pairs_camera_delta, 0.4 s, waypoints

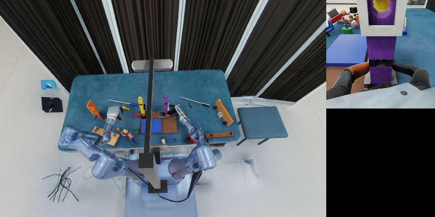R 31 29 1352, -97 15 21, -3 -88 47, 35, tips 2 99 115, -9 129 136, -13 79 74, -29 85 66, -47 88 59. L -305 54 1290, 48 35 80, -8 -89 44, 30, tips -2 101 114, 14 130 135, 23 76 91, 36 82 76, 55 87 71. Camera 1265, -1 -48 -88

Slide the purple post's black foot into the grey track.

R: position x=-15 y=+2 z=-1 rotation rx=+0.3 ry=+0.0 rz=-0.5 grip=-35 thumb thumb_x=+0 thumb_y=+0 thumb_z=+0 index index_x=+0 index_y=-1 index_z=+0 ring ring_x=+0 ring_y=+0 ring_z=+0 | L: position x=+0 y=+0 z=-1 rotation rx=+0.0 ry=+0.1 rz=+0.1 grip=+7 thumb thumb_x=+0 thumb_y=+1 thumb_z=-1 index index_x=+0 index_y=-1 index_z=+0
